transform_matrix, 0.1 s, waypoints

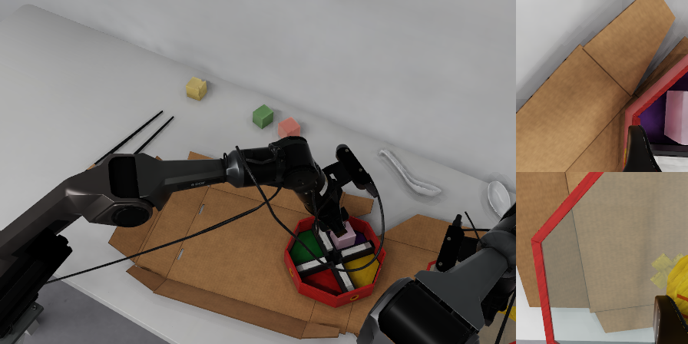R 326 -417 118, 4 -1 -100, 100 5 4, 24. L 393 -142 70, 31 -25 -92, -64 -77 -1, 43. Camera -201 -297 984, 54 28 -79, 46 -89 0
right matrix: -0.047 0.998 0.038 0.326 0.999 0.047 -0.009 -0.417 -0.011 0.038 -0.999 0.118; gripper: 0.024
left matrix: 0.703 -0.638 0.314 0.393 -0.586 -0.770 -0.252 -0.142 0.403 -0.007 -0.915 0.070; gripper: 0.043

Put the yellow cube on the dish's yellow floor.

right matrix: -0.047 0.998 0.036 0.325 0.999 0.047 -0.011 -0.416 -0.013 0.035 -0.999 0.118; gripper: 0.010
left matrix: 0.750 -0.557 0.356 0.426 -0.507 -0.830 -0.232 -0.087 0.424 -0.006 -0.905 0.075; gripper: 0.044
